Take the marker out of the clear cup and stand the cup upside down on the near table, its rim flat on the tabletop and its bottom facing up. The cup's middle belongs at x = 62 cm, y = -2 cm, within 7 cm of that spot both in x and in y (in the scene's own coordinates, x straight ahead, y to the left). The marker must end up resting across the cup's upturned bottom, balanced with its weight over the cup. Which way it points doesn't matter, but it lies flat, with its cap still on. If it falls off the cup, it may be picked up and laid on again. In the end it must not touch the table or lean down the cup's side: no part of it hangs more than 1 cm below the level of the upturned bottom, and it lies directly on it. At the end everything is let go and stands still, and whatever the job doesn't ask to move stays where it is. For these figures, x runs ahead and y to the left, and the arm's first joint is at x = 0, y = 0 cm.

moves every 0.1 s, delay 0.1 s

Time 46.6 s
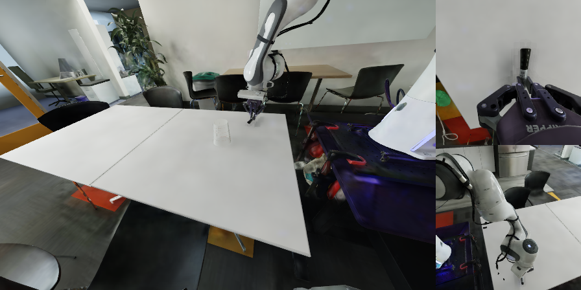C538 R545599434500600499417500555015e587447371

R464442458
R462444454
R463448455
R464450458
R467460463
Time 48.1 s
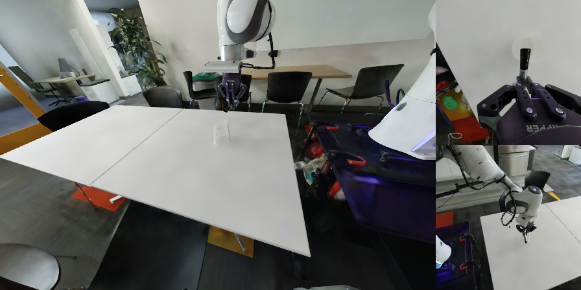C538 R510564396500600498416501554015e594432347

R465510482504501498490
R471517488504501498490
R477523494504502498490
R481526498503502498490
R482525500503502499490
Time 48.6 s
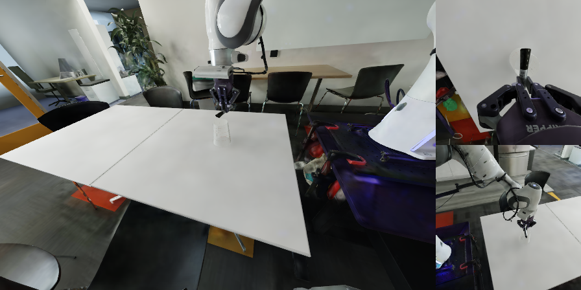C538 R503566388501600499416501554015e590435344

R482522500503501500490
R481519499503501500490
R481518499502502501490
R481517499502502501490
R482518499502502502490
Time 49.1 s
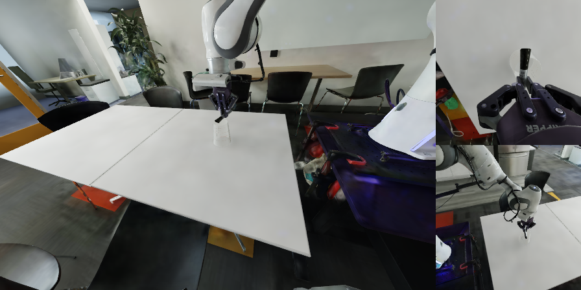C538 R502571387503600500416503554015e587438343

R482517499502502502490
R483515500502502502490
R483513501502502502490
R483511501502502503490
R484510501502502503490
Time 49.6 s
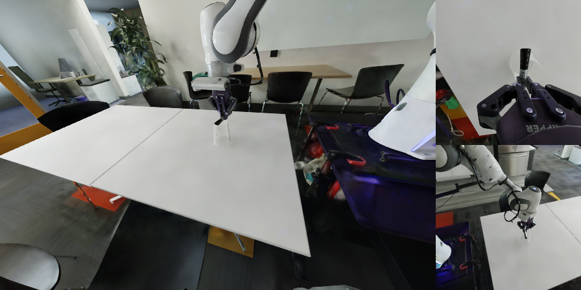C538 R501573387504600500416503554015e585440343

R484510501502502503490
R484510501502502503490
R487509501502502502490
R491507502
R495504502
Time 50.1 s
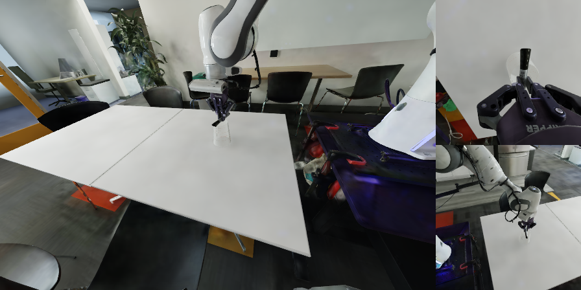C538 R498575387502600502417501555015e584441343

R498501502
R500498501
R502498500
R502498500
R502498499
